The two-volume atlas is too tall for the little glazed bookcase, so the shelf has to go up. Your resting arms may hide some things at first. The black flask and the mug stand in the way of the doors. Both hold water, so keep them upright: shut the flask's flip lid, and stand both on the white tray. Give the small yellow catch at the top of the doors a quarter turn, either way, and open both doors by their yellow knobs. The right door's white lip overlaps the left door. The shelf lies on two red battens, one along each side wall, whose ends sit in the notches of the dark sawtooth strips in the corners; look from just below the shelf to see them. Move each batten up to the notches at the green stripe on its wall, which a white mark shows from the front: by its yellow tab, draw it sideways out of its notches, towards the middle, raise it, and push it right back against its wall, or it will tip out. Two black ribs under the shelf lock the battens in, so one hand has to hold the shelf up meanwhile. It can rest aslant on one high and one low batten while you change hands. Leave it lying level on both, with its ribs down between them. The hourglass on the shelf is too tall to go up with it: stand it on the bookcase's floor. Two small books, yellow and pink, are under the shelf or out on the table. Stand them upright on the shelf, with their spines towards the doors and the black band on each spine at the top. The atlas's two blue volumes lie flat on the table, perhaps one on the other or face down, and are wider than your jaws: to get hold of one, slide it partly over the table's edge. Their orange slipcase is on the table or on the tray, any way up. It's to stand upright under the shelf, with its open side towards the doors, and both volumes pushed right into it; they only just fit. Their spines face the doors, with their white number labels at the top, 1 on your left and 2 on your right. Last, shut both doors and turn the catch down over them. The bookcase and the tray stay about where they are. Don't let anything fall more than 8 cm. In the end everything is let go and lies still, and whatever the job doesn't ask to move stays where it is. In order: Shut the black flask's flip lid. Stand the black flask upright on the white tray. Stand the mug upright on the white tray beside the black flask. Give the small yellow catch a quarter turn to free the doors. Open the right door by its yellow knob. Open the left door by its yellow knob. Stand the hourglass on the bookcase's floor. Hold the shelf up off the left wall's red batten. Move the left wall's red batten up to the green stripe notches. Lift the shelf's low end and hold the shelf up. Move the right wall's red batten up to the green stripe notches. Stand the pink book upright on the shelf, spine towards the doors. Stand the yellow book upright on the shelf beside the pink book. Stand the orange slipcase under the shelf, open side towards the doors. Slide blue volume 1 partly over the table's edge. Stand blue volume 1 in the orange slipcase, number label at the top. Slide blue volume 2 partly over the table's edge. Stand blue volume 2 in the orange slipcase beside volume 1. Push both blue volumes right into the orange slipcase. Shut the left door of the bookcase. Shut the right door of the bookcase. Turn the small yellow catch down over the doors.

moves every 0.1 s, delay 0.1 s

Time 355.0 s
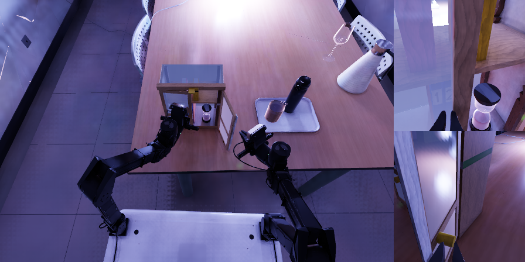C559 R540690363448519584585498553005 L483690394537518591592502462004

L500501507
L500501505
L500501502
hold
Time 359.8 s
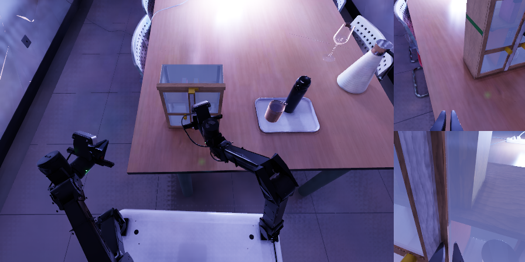C559 R494691394471519594596498529005 L413666343534535588593503463004

R503500495
R505499489
R507490479501503500540
R507481472502506500540
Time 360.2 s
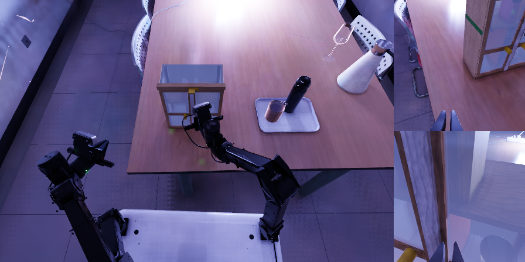C559 R495690392472519594596498529012 L413666343534535588593503463004

R500466476505510501528
R496458483506515501510
R494454486506517501500
R496453487506518501500
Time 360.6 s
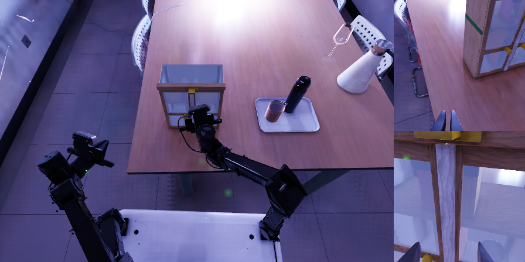C559 R492677384483511598599499517046 L413666343534535587593503463004

R496454487506518500500
R496455487506518499500
R498477492503511498500
R502495496500505497500
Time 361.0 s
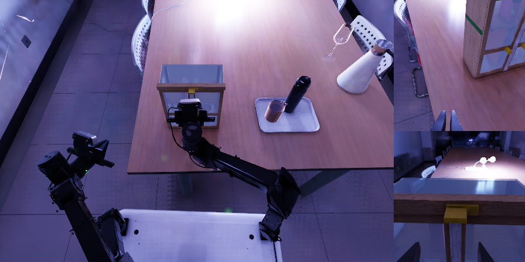C559 R489658380502501600600501498046 L413666343534535587593503463004

R503503500499502498500
R502503500
R502502500
R502502500
R502502499
R502502499
R502502499
R502502500
R502502500
R501502499
R501502499
R502502500
R502502500
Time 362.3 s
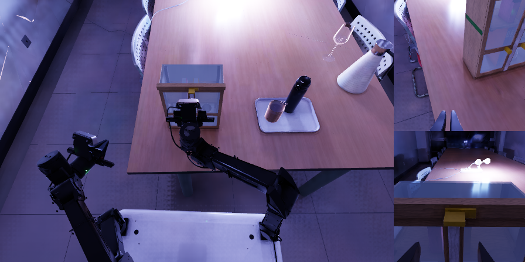C559 R489657379505501600600501495046 L413666343534535587593502463004

R501502500
R501502499
R501502499
R501502500
R501502500
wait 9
R501499507
R501499514
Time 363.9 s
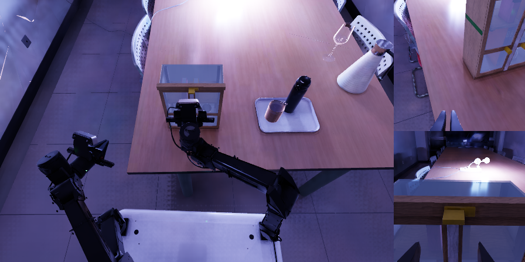C559 R489658380506502600600500494046 L413666343534535587593502463004

R500499518
R497499517
R497499514
R497499511
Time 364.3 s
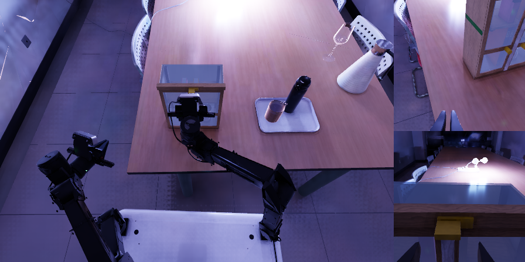C559 R490658385507502600600499493046 L413666343534535587593502463004

R498498509
R498498506
R498498506
R497498507
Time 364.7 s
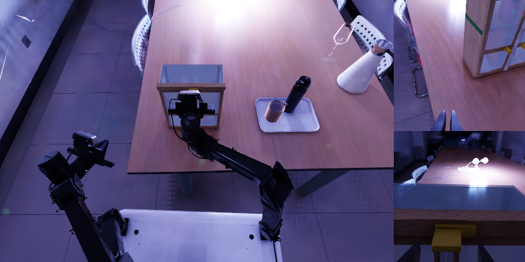C559 R490658389507502600600499493046 L413666343534535587593502463004

R497498508501499500500
R498498507
R498497504
R498496501
